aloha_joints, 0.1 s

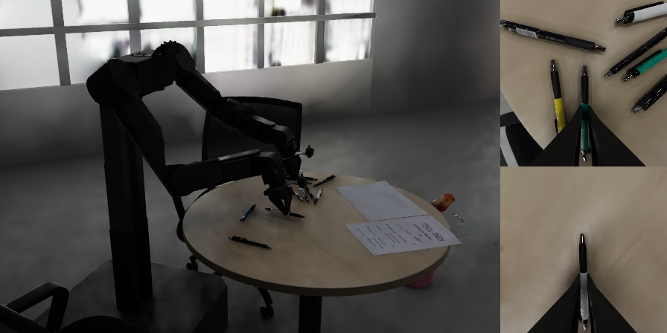R joints -36 -1 44 -68 -16 -48 80, 523 -38 24, 34 -5 -94, -13 -99 1, 9. L joints 27 -40 -42 89 48 22 -68, 462 288 16, 32 -4 -95, -14 -99 -1, 9. Camera 993 -1665 797, -32 88 -34, 94 34 0
[0.478, -0.698, -0.741, 1.561, 0.835, 0.391, -1.186, 0.09, -0.631, -0.020, 0.765, -1.193, -0.279, -0.838, 1.391, 0.09]

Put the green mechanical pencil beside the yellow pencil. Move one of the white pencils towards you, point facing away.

[0.487, -0.700, -0.732, 1.548, 0.842, 0.387, -1.172, 0.04, -0.639, -0.013, 0.809, -1.188, -0.347, -0.862, 1.359, 0.04]
